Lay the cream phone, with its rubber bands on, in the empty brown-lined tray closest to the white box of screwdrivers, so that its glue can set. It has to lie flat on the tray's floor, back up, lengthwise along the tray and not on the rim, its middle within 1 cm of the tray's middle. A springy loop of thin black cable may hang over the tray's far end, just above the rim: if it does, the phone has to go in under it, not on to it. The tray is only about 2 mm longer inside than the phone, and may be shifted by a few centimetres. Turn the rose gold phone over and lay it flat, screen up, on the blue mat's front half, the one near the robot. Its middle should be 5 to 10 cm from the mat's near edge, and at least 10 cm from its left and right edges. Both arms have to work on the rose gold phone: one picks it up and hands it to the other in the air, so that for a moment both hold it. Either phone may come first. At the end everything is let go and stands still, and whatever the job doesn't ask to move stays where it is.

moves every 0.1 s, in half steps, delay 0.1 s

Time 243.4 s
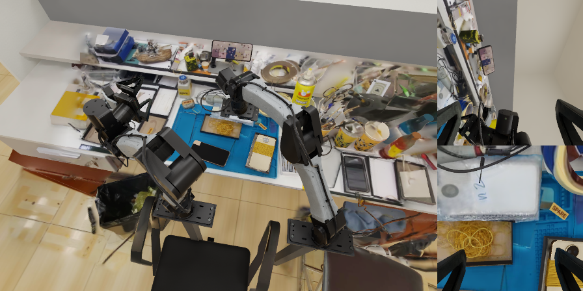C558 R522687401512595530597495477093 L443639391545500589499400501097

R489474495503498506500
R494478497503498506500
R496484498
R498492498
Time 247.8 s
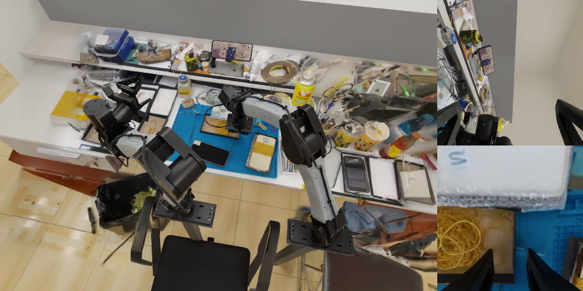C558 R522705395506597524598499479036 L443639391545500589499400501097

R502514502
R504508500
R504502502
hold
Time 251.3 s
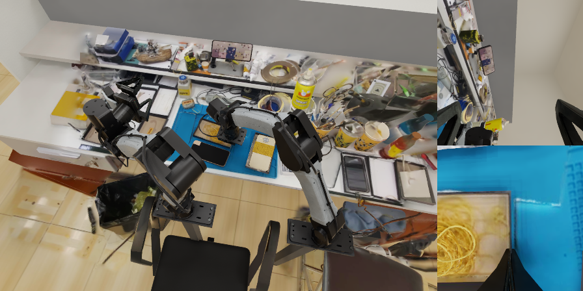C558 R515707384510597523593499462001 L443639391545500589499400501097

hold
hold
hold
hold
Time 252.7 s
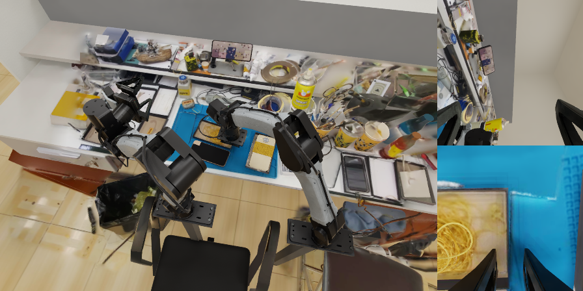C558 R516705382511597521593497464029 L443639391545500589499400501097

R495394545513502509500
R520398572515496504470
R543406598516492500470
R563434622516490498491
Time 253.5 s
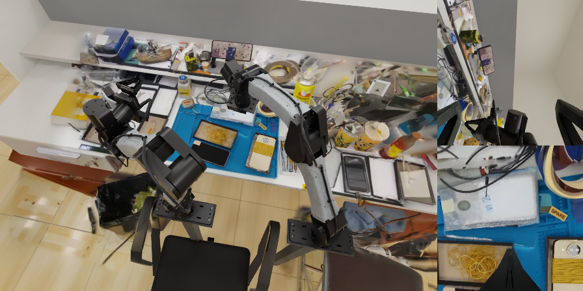C558 R524682404507594532595503469000 L443639391545500589499400501097

R517530526497494492500
R510518519
R512518517
R512522515
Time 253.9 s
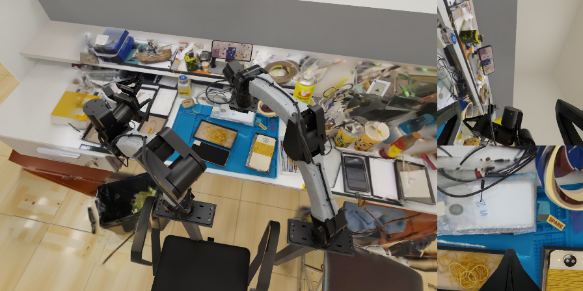C558 R525684406508595532596501473000 L443639391545500589499400501097

R514524515
R513522511
R511512509
R505502506
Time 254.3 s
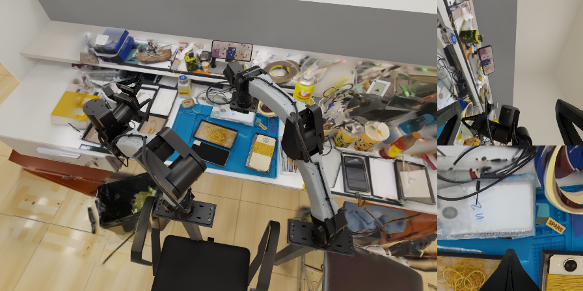C558 R527687407510595530596499473000 L443639391545500589499400501097

R500496502
R498498500
hold
R491520509510496495540
R484542518515494492540
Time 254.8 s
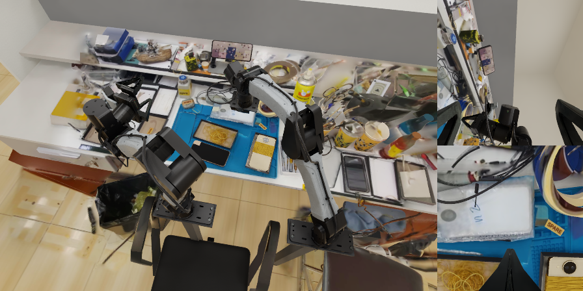C558 R527686409510594532596499473008 L442639391545500589499400501097

R484568520521492486535
R484576518520490484513
R487572505512490485506
R493568495501492488500
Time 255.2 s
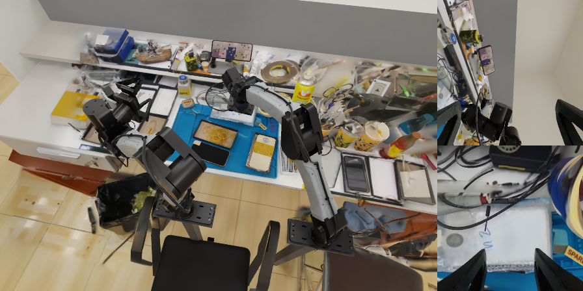C558 R524695417511587548597502475051 L442639391545500589499400501097

R501564486495496488500
R500558484493496493500
R500552482493498495500
R498550482493498495500
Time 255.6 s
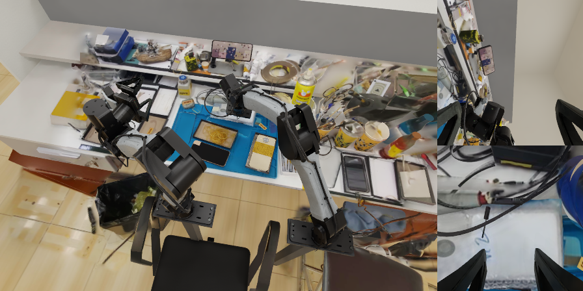C558 R524700418512587549597499476051 L442639391545500589499400501097

R498550482493498495500
R500554480493498495500
R500554480493498495500
R500554480493498495500
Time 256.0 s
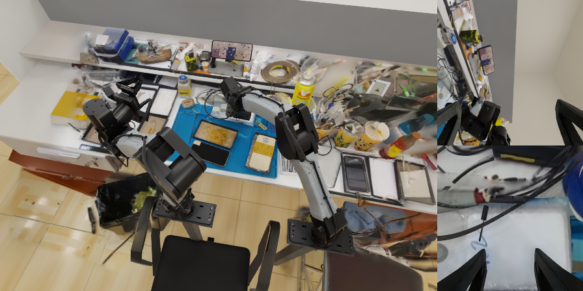C558 R524703419513586549597499476051 L442639391545500589499400501097

R494542485496498496500
R493532487496496498500
R492532483494496499500
R494532481492496497500
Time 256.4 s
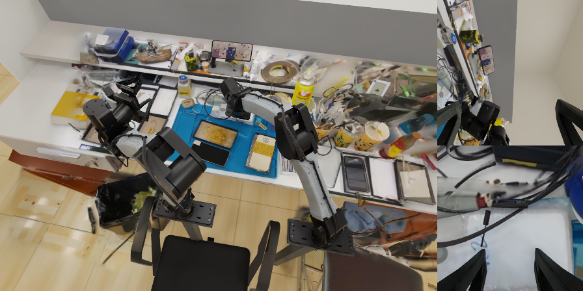C558 R524704420513585551597500476051 L442639391545500589499400501097

R494532481492496497500
R494532481492496499500
R494532481492498499500
R494532481492498499500
R494530481492498499500
R494530481492498499500
R494530481492498499500
R494528483492498499500
R496526482492498499500
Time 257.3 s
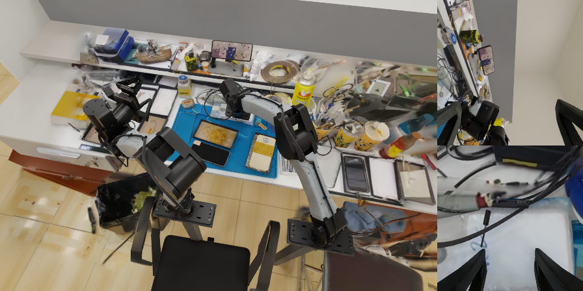C558 R524704420513585552597500476051 L442639391545500589499400501097

R496526482492498499500
R496526484492498499500
R496526484492496499500
R496526484492496499500
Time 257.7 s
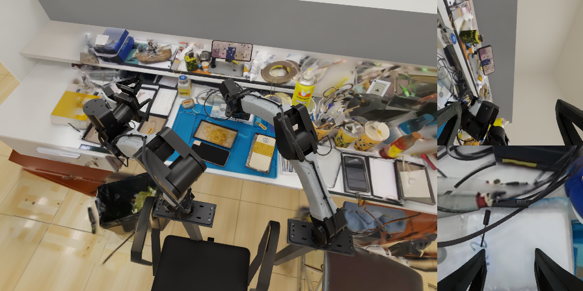C558 R523704420514584552597499475051 L442639391545500589499400501097

R496526484492496499500
R496526484492496501500
R496526484490496501500
R496526484490496501500
R496526484490496501500
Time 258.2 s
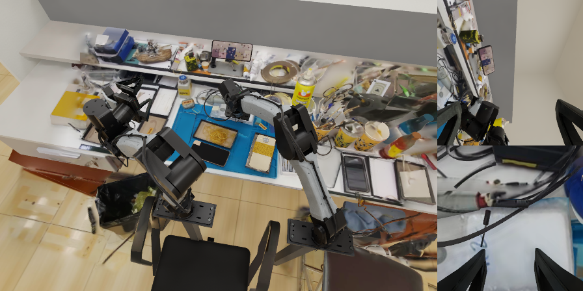C558 R523704420514584552597499475051 L442639391545500589499400501097

R496526484490496501500
R493522477490502501500
R493518469490508501500
R488518461492514503500
R487516455492516503500
R490516461490510503500
R490516461490510503500
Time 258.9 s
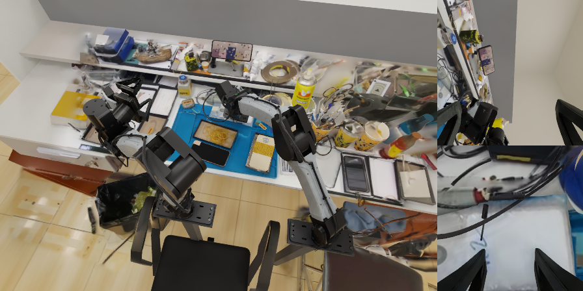C558 R523704418518583552595499468051 L442639391545500589499400501097

R490516459488508503500
R490516459488508503500
R488516459488508503500
R488516459488508503500
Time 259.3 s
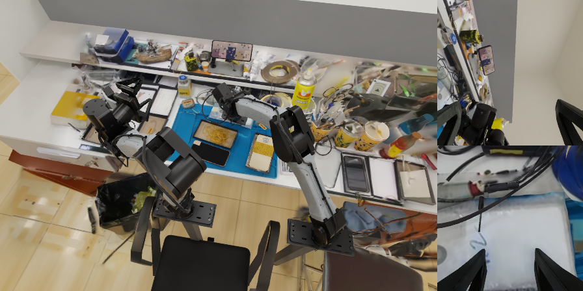C558 R522704415522583552592499461051 L442639391545500589499400501097

R488514459488510505500
R488514465488506505500
R489516473488502505500
R491516477488498505500
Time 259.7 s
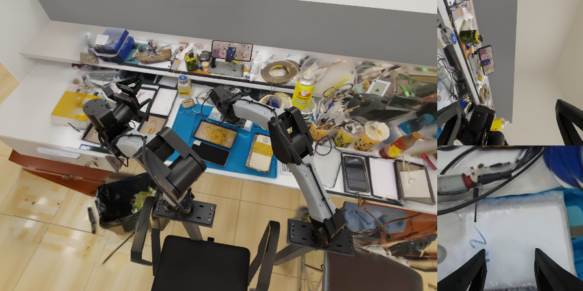C558 R522704412525583551590499457051 L442639391545500589499400501097

R492516479488496505500
R492516479486496503500
R492516479486496503500
R490514479488496505500
R490514481488496505500
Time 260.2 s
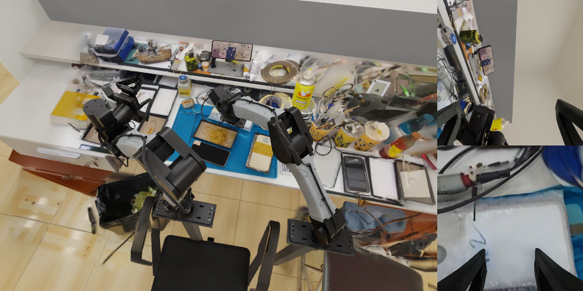C558 R522704412525583550590499456051 L442639391545500589499400501097

R492516481488496505500
R490516481488496505500
R490516481488496505500
R492516481488496505500
R492516481488496505500
R490516481488496503500
R487516475488498503500
R485516469488500505500
R485514471488498505500
R485514469488498505500
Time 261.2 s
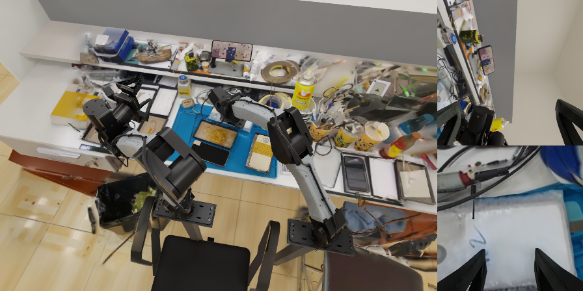C558 R521704411526583550589499455051 L442639391545500589499400501097

R482516466488500505500
R482514466488500505500
R482516462487500505500
R480514462487500505500
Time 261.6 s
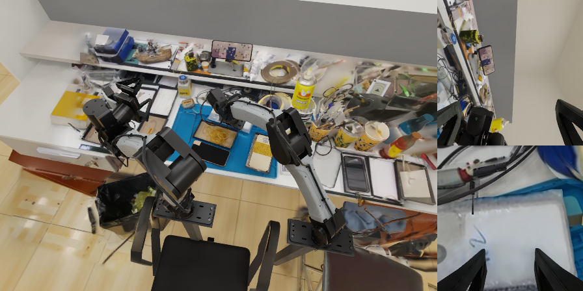C558 R521704410527582550588499453051 L442639391545500589499400501097

R482514466487500505500
R483514470487498507500
R483514476487496507500
R486514477487494507500
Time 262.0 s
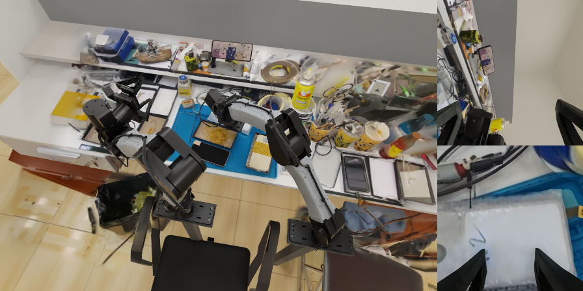C558 R520704408529582549587499451051 L442639391545500589499400501097

R486514477487494507500
R486516477487494507500
R486516477487494507500
R486516477487494507500
R486514477487494507500
R486516477487494507500
R486516477487494507500
R486514477487494507500
R486516477487494507500
R486516477487494507500
R486516477487494507500
R486516477487494507500
R479484488491494509500
R474454499493494513500
R474430499493492513500
R475408509499492514500
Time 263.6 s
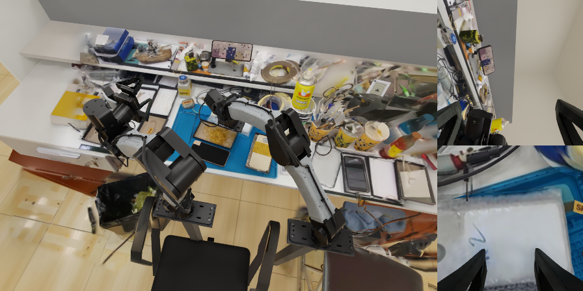C558 R520703405528585544588496452051 L442639391545500589499400501097

R476372501505490513540
R479340492510488515540
R475318469512484517525
R471292455516484522507
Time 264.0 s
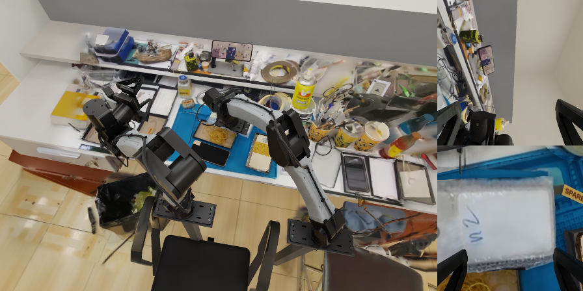C558 R519700398528590533590488458092 L442639391545500589499400501097

R469288435521484524500
R475312414516486522500
R485354401512488517500
R489384401510490515500
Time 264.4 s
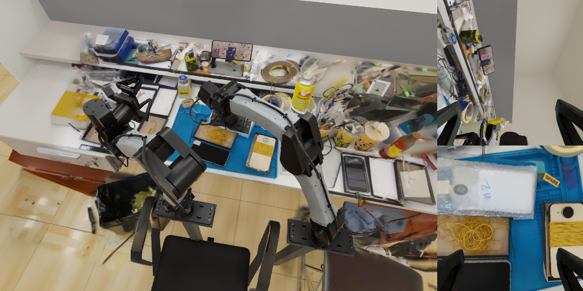C558 R514678380519592534595492470097 L442639391545500589499400501097

R496404424510494515500
R498412446512498515500
R504420479514504517500
R506426499516506516500
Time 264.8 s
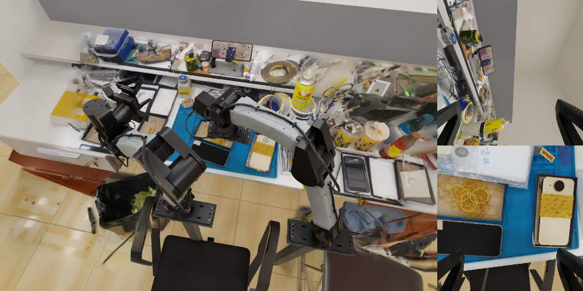C558 R512675368518593532596490475097 L442639391545500589499400501097

R507428511518506516500
R507426513518506514500
R507424513518504514500
R506422515520504516500
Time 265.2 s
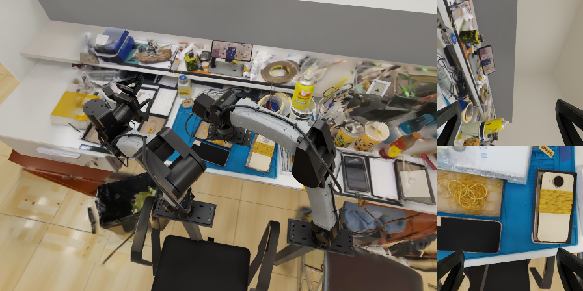C558 R512675367518594531596490475097 L442639391545500589499400501097

R506428515518504514500
R505442513515504510500
R501464512511502507500
R501482510506502501500
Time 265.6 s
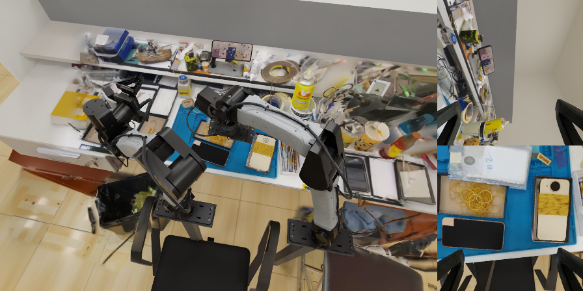C558 R513667367513593536596497473097 L442639391545500589499400501097

R501492506
R501496506
hold
hold
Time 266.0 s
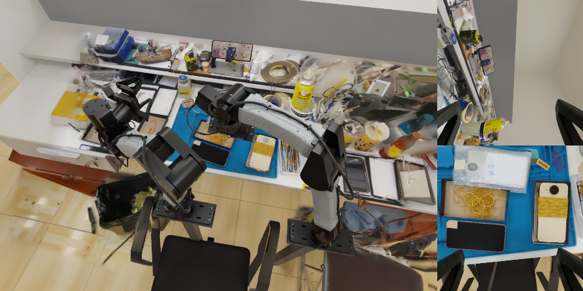C558 R513665368513592538596498473097 L442639391545500589499400501097

hold
hold
hold
hold
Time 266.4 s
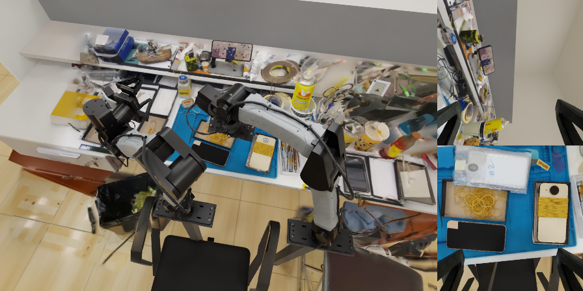C558 R513665368512592538596498473097 L442639391545500589499400501097

hold
hold
hold
hold
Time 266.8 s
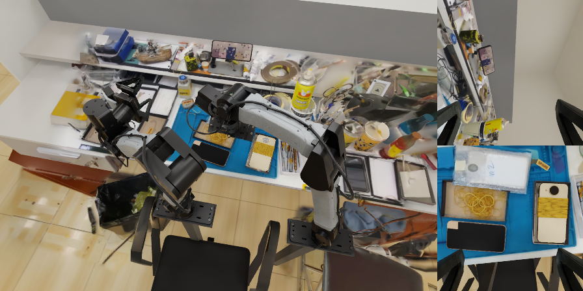C558 R513665368512592538596498473097 L442639391545500589499400501097

hold
hold
hold
hold
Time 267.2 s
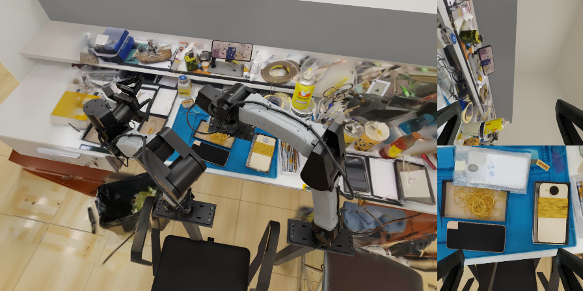C558 R513665368512592538596498473097 L442639391545500589499400501097

done
